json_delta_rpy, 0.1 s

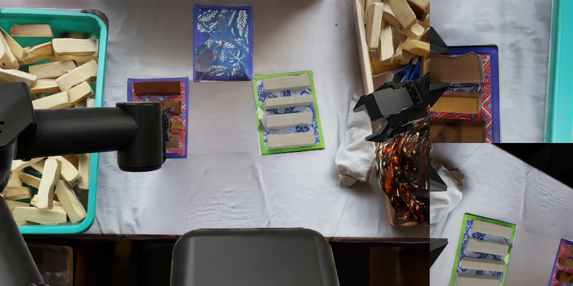R 374 -276 193, -15 41 -90, 94 34 0, 55. L 359 174 45, 2 1 -100, 100 2 2, 32. Camera 146 33 1171, 19 0 -98, 0 -100 0

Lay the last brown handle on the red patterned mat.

{"left": {"position": {"x": 0.4, "y": -0.1, "z": -4.2}, "grip": 0.00}}
